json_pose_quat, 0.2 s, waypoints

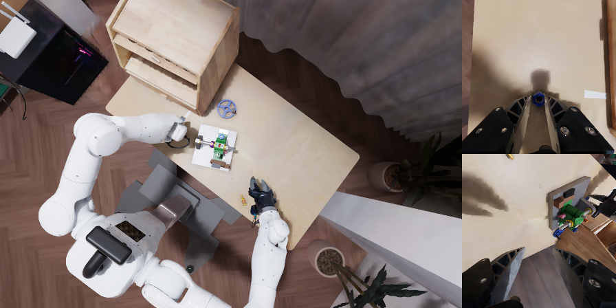R 451 -280 165, 51 53 -68, -18 84 52, 52. L 415 180 15, -1 17 -99, 100 6 0, 21. Camera 429 -148 1280, 4 3 -100, 58 -81 0
{"right": {"position": [0.451, -0.280, 0.165], "rotation": [0.279, -0.011, 0.917, 0.285], "gripper": 0.052}, "left": {"position": [0.415, 0.180, 0.015], "rotation": [0.062, -0.683, -0.725, -0.060], "gripper": 0.021}}

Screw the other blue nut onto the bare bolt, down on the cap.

{"right": {"rotation": [0.278, -0.012, 0.917, 0.285], "gripper": 0.051}, "left": {"position": [0.416, 0.179, 0.039], "rotation": [0.061, -0.685, -0.723, -0.059], "gripper": 0.000}}
